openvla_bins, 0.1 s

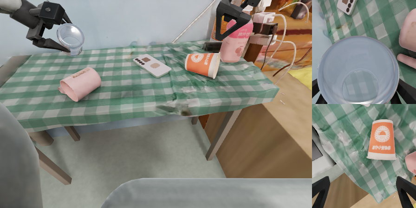R 170 -194 383, -13 49 86, 44 -75 50, 89. L -270 -202 482, 50 23 83, -23 96 -13, 71. Base. Camera 345, 0 -69 -72

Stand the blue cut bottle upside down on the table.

128 128 128 128 128 128 253 118 130 126 123 129 115 184 128 128 128
